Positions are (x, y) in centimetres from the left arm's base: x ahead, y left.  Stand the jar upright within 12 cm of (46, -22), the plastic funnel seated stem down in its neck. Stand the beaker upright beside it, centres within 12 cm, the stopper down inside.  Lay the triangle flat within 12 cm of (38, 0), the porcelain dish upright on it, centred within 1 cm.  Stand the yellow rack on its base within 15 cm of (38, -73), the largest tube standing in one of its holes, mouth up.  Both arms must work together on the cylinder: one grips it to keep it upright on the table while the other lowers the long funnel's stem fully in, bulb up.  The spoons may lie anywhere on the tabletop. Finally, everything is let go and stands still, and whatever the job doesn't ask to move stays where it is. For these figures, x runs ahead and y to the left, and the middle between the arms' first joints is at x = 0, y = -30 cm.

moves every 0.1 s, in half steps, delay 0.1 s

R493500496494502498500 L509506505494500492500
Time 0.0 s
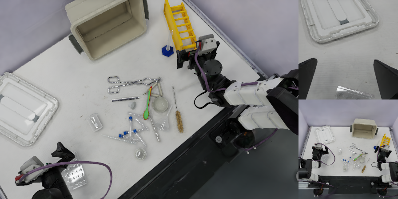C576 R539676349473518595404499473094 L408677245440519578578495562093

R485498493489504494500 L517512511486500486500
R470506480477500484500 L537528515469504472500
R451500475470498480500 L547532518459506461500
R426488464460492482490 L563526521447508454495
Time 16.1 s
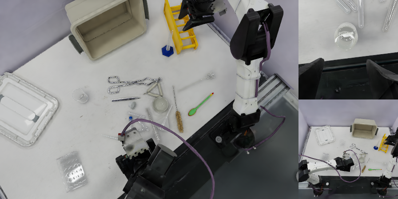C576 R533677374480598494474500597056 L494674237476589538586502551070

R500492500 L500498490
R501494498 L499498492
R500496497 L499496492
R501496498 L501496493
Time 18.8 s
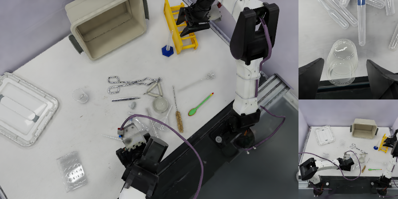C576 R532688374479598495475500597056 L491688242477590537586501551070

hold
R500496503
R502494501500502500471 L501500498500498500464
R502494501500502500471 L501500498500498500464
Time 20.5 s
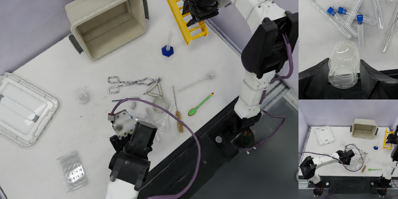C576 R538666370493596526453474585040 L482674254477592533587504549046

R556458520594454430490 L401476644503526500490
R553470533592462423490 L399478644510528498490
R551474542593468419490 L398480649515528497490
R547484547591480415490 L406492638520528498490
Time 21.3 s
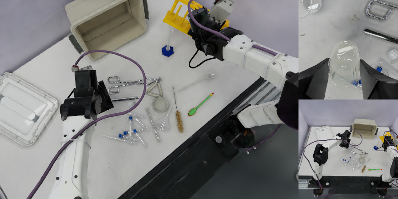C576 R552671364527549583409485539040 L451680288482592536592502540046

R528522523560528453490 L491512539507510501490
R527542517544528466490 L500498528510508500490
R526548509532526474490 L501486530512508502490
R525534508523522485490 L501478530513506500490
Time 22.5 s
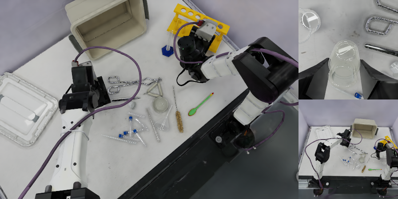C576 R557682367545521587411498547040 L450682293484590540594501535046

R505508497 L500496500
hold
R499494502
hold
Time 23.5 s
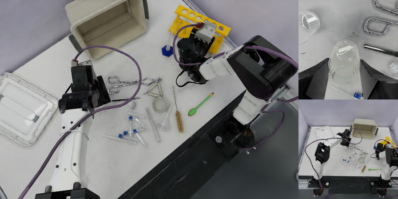C576 R558684366548518586413500549040 L450682294485590541594500535046

R500550500500498500490 L501558493497500500490
R499534502 L501544493
R497518503 L500530497
R497504503 L500526497
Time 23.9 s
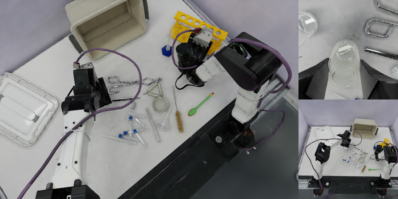C576 R558691366548519586413501549040 L450686293485590542594500535046

L499528494
L501528493
R500504500 L501528493
R500506500 L500528490
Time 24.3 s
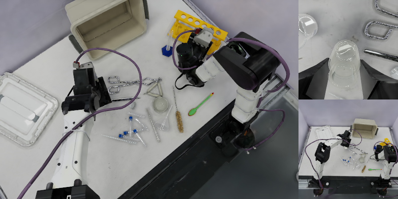C576 R558691366548518586413499549040 L450686294484589543594500535046

R500504500 L501522493
R499502502497500500516 L499512494497500500529
R499502502497500500516 L500502500500500500529
R499502502497500500514 L500498500500500500524
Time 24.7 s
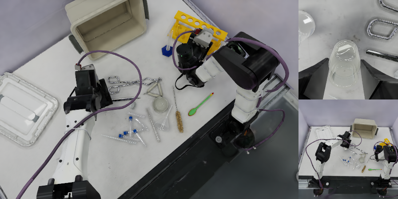C576 R558692366548518586413499549047 L450689293485590540594500535061

hold
hold
R497498503
R496496505
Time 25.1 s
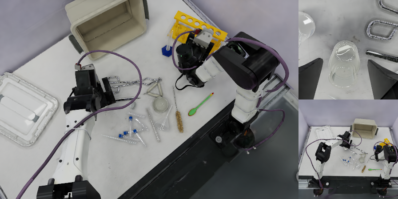C576 R559693365548519586413501549054 L450689293485590541594500535074

R491480492 L504474493
R487468479502504501500 L505448488
R478440458 L512416479499502504500
R472416446506506499500 L516382477501506506500
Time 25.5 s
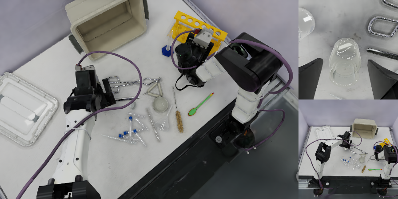C576 R556690363547521586412500548054 L450689291485592537594501535074

R475416448506504499500 L523368472501510511500
R484430453503504497500 L527366465500516516500
R502468466498506493500 L550392453496528520500
R512492476495506491500 L571420442491538524500
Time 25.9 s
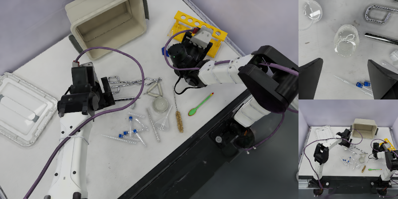C576 R550678358544520588411495546054 L453674287483591537595505530074

R517500486498506490500 L603448435488550524506
R514496493501506493500 L628466430485560521506
R509490495504506495500 L647490427484564516508
R508490496504506495500 L655504431487566513500
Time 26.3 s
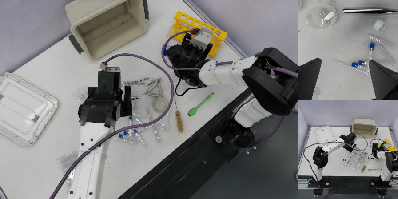C576 R551679356545521587411499546054 L469670280485592536599514505079

R508490496504506495500 L652512436491564511506
R507488498504504498500 L648512443497560510500
R503490500 L635508456504552508500
R500492500 L625508466509544505500
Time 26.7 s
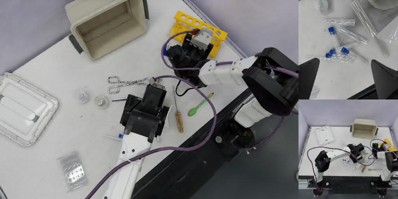C576 R553678356547520586412501548054 L496676269494595532593517467085

R497494500 L597508471509532505500
R497496500 L577510473507526504500
L543508486505514504500
L518508494505508504500
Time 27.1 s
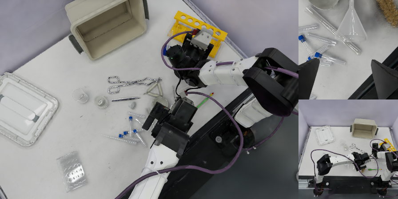C576 R553678356548519586413500548054 L510679264498594533586518452085

L504504501
hold
hold
hold
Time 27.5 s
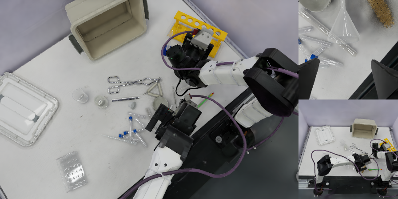C576 R552678356548519586413500548054 L511679263499594534585519451085

hold
hold
hold
hold
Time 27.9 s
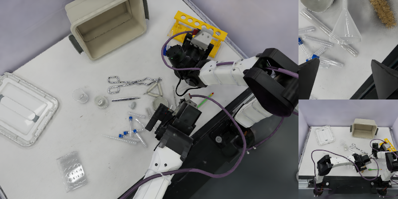C576 R552678356548519586413500548054 L511679264497594535585520452085

hold
hold
hold
L502520507
L501542514
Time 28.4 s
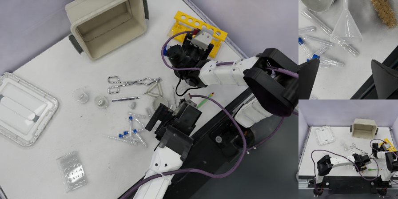C576 R552678356548519586413500548054 L511679264497594535585521452085

L499558523
L497570529
L498564527
L502552523
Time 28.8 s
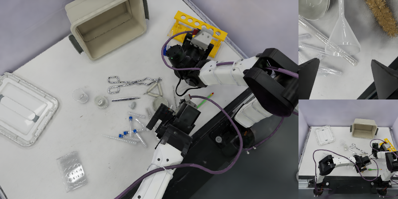C576 R552677356548519586413500548054 L512688266497594535584521450085

L500532518
L497518516
L494512511
L492510506
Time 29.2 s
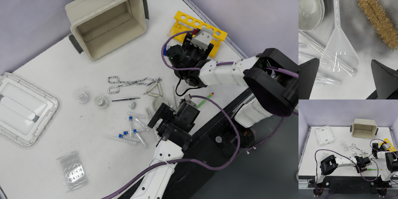C576 R552677356547519586413499548054 L513691267498593536584521450085

L491512505
L492512504
L492512504
L494508501
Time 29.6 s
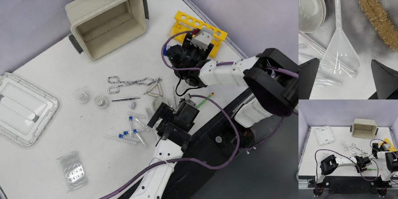C576 R552678356547519586412499548054 L512692268497593536584521451085

hold
hold
L503498500498500499462
L503498500498500499462
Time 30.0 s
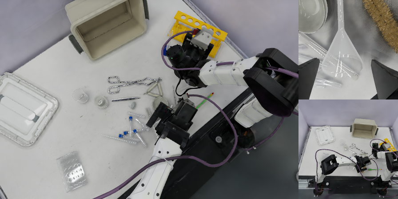C576 R552678356547519586412499548054 L511692268497593535584521451080

L503498500498500499472
L503498500498500499489
L503498500498500499489
L502498501500500500489
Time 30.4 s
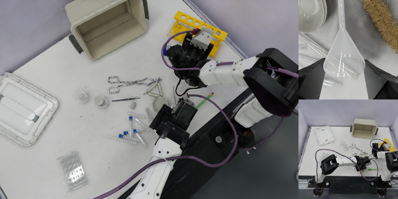C576 R552678356547519586412499548054 L511692268497594535584521451059

L506474492500498497490
L510450485
L502422476498492493490
L496396471498488490490
L493382471497478479490
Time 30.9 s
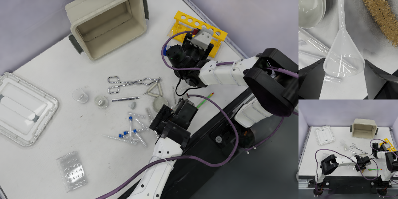C576 R552678356547519586412499548054 L511689265497595531585519451059

L492380475496468471490
L477398481486450460490
L466420482474438453490
L453424487468426445490
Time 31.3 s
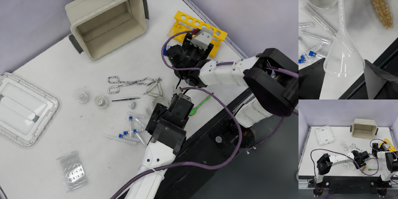C576 R552678356547519586412499548054 L509676265504596528593506464059

L451418493467420439490
L452410502469418438490
L457406508470418436490
L460406514468418435490
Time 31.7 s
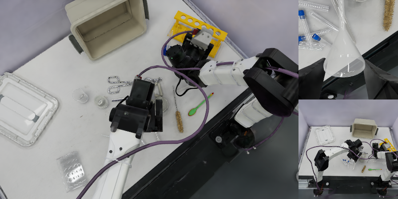C576 R552678356547519586412499548054 L496665268522596520596476511059

L459414518465418435490
L457426521461420434490
L457434524460420433490
L456434525458422431490
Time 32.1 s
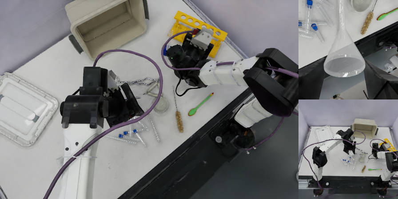C576 R552678356547519586412499548054 L486654274538590522577457547059

L455430530459422430490
L451430534458422429490
L449432536458424426490
L445438538456424425490
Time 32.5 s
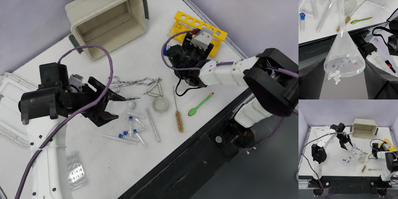C576 R552678356547519586412499548054 L474647280553581526536451579059

L443440541456426425490
L441450542453430425490
L440456544453432425490
L444476539455440429490
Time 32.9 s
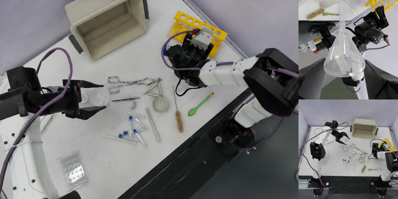C576 R552678356547519586412499548054 L462642288564568535490463592059

L447492536458448431490
L463504529465462445490
L478516523470472455490
L494516516478484467490
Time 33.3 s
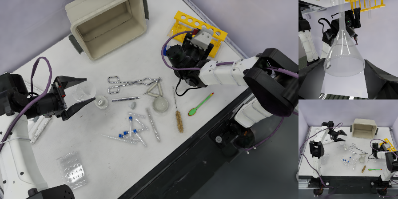C576 R552678356547519586412499548054 L452643293571558540459488590059

L505512509486490476490
L507504504493494481490
L507500501494496485490
L508492499497498487490
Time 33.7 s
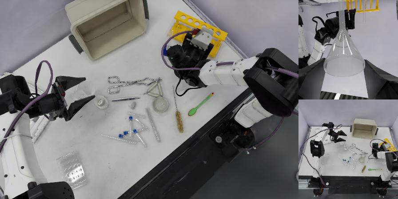C576 R552678356547519586412499548054 L451646295573556540454498589059

L508488499499498489490
L508488499499500489490
L508488499499500489490
L507490498499500492490
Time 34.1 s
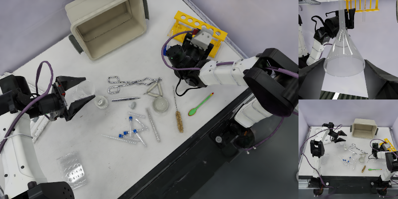C576 R552678356547519586412499548054 L451646295574554540453498588059

L507494498498500493490
L505498497
L503500497
L503502497
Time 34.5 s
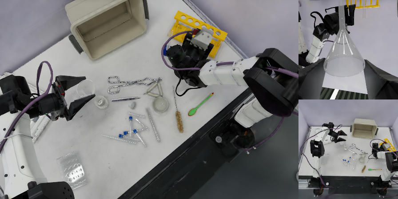C576 R552678356547519586412499548054 L451645295575552541453499588059

L503502497
hold
hold
hold
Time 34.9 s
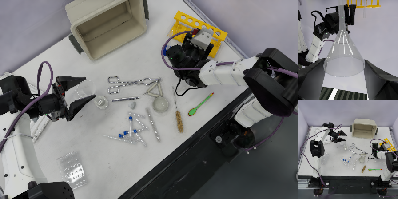C576 R552678356547519586412499548054 L452645295576552540453501588059

L498516506503500503490
L494528513505500504490
L494546516509500505490
L493556518511500506490
L494580513507500504490
